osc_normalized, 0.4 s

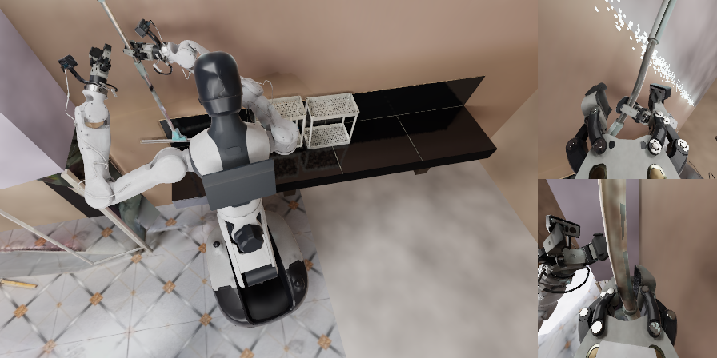R 435 293 782, 29 95 11, 95 -29 -8, 18. L 382 358 834, 75 -41 52, -65 -59 48, 69. Camera -772 68 1480, 52 -16 -84, -31 -95 -1

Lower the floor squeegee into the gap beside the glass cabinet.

[0.000, 0.000, 0.000, 0.000, 0.000, 0.000, 1.00, 0.048, -0.145, 0.470, 0.383, -0.084, 0.456, -0.16]
